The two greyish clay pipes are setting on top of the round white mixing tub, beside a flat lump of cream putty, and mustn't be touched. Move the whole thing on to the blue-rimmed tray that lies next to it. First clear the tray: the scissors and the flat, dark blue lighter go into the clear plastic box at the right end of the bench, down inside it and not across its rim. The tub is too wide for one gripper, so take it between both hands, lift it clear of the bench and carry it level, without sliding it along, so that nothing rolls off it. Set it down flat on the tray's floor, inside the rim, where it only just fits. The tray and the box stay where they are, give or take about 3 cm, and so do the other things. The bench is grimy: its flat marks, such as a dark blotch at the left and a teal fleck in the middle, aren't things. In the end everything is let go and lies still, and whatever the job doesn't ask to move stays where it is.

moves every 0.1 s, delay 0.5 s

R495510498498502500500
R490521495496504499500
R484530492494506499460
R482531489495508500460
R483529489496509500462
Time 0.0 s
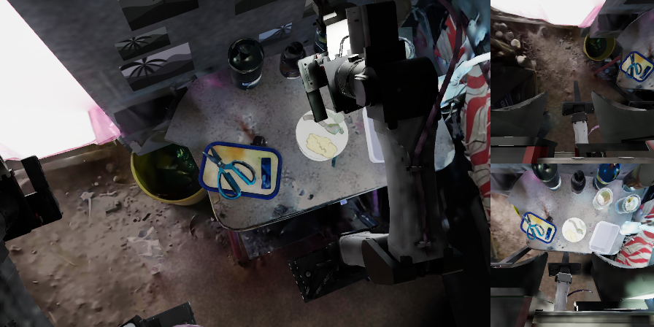C577 R540685327483588545593499537087 L413685277482587545593501536087

R484529489496510500483
R483530490496511499491
R483530490496511499500
R483531490495511499500
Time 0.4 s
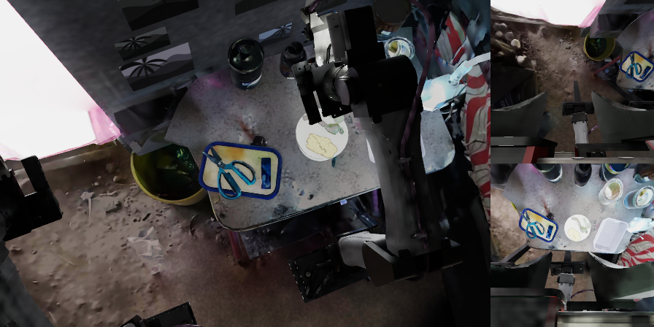C577 R535696325486592537594501535048 L413685277482587545593501536087

R483531491495511500500
R482531492495511499500
R481534492494511499500
R481537492494511499500
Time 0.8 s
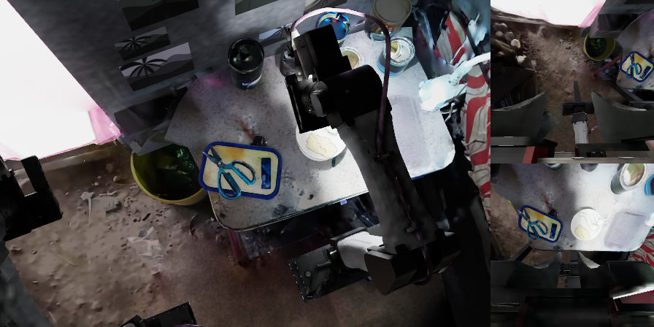C577 R529708321490595531596501528032 L413685277482587545593501536087

R482537492493511498500
R483538492493511498500
R483538493493510498500
R485536492493510498500
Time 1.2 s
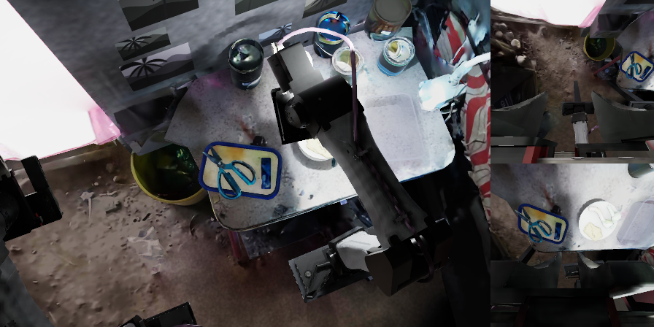C577 R523718318493596526598502520032 L413685277482587545593501536087

R490525495496508499500
R493521497497507499500
R494519498497506500500
R495520497496504499500
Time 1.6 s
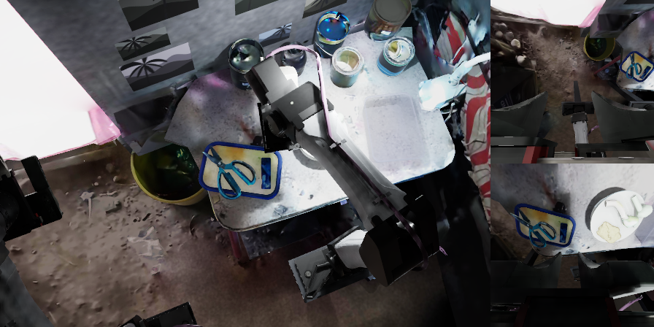C577 R518731315497598518599501512032 L413685277482587545593501536087

R495519496496503499500
R495515497497503500500
R495512498498503501500
R495511498498502501500
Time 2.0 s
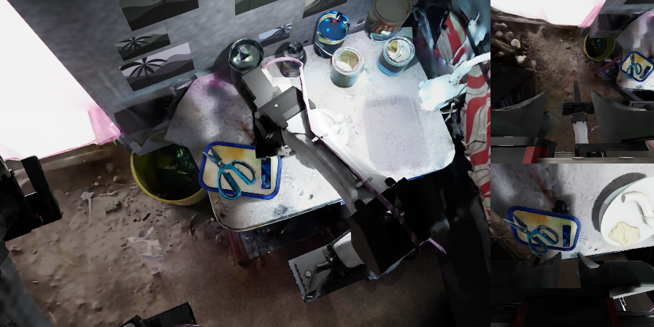C577 R515739314499599514600500504032 L413685277482587545593501536087

R495511497497502501500
R495512497497502500500
R495511497497502501500
R495507497
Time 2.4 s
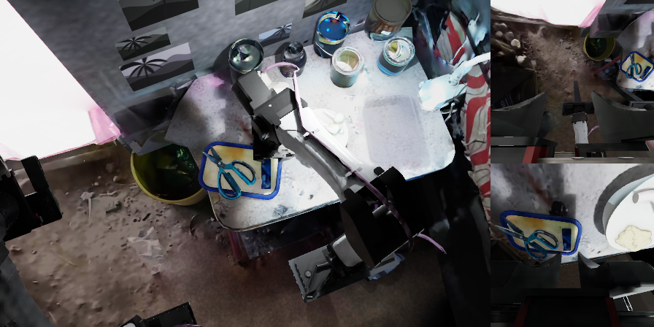C577 R515744314501599511600499501032 L413685277482587545593501536087

R496504497
R496503498
R496502498
R496502498
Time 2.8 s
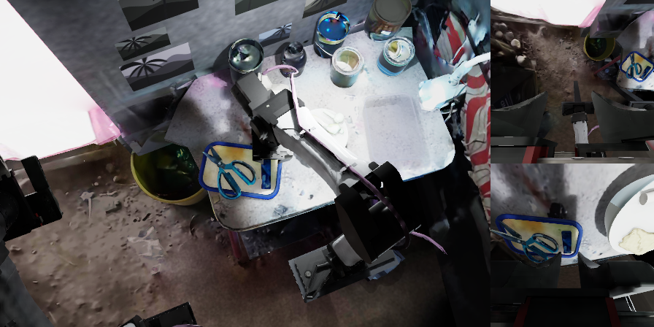C577 R515747314502599510600498499032 L413685277482587545593501536087

R496502498
R497502498
R497502498
R498501499
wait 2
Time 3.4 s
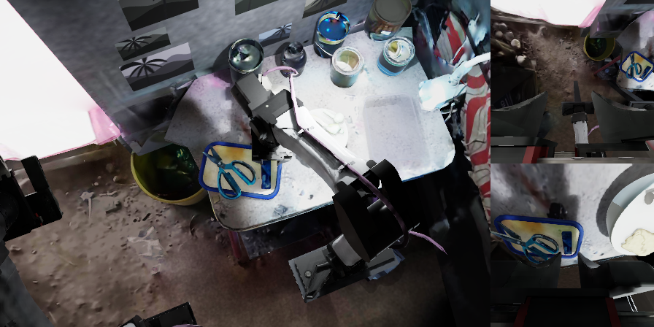C577 R514748313501600509600499499032 L413685277482587545593501536087

hold
R500505501
R499510501
R499515499
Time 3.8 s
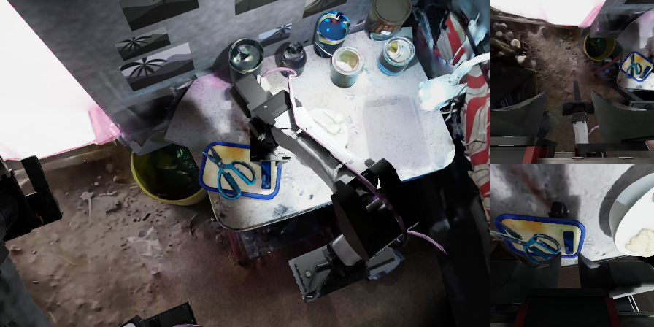C577 R514748313501600508600499499032 L413685277482587545593501536087

R500516498499499499500
R500515498
R500511499
R501509499
R501508499
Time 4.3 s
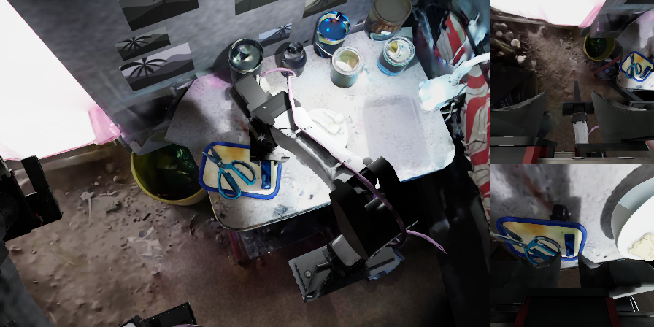C577 R513750313500600509600500499032 L413685277482587545593501536087

R501509499
R501509499
R501508499
R502505499
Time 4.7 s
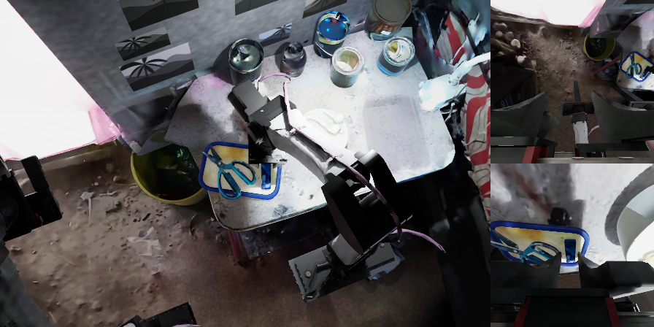C577 R513755313501600508600500499032 L413685277482587545593501536087

R501503499
hold
hold
hold
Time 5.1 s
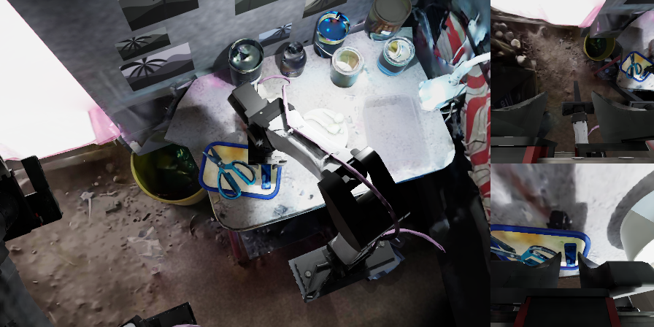C577 R513758313500600508600500499032 L413685277482587545593501536087

R501501500500500499468
R501500500500500499468
R501500500500500500478
R500500500500500500478
R500500500500500500478
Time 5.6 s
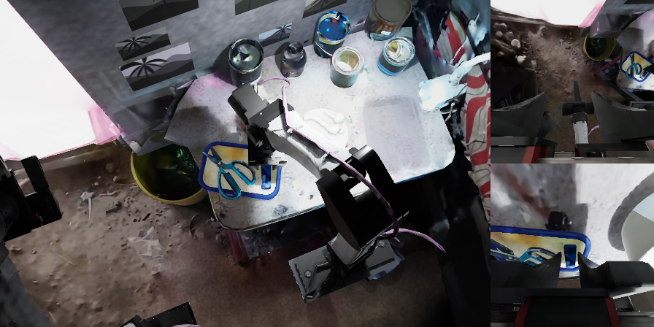C577 R513759313501600508600499499032 L413685277482587545593501536087

R498491504502500501490
R495483508503500502490
R495461508504500502490
R494441510505500503490
R508435508508500504490
R523439504510500505490
R536457497508499504490
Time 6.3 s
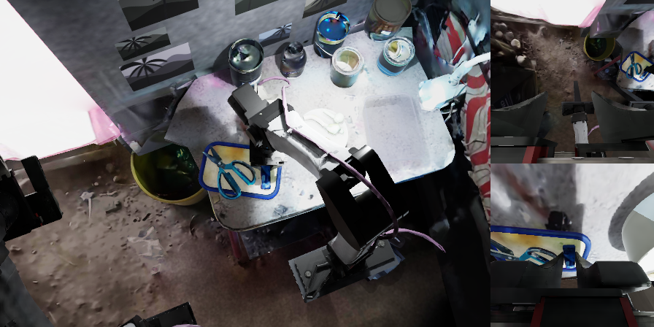C577 R513759313501600508600499499022 L413685277482587545593501536087

R541473497507499503490
R544486491504498501490
R533493490501497500490
R532492490501496500490
